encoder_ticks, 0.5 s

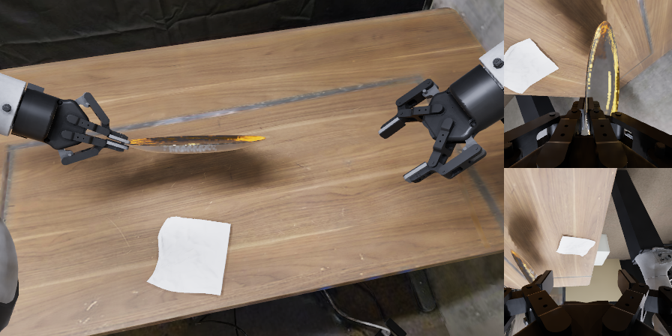R joints 9 -16 -25 -139 36 104 14, 400 -219 291, -7 70 -71, -100 -4 6, 77. L joints 6 24 10 -105 -51 92 -51, 562 207 222, -16 -81 -56, 71 -49 50, 3. Camera 117 64 797, 51 -11 -85, -21 -98 0
2147,1865,1758,461,2454,3227,2211,77,2116,2317,2156,856,1469,3093,1469,3

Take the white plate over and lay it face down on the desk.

2130,2178,1688,635,2716,2947,2017,71,2026,2335,2138,953,1541,2928,1052,0
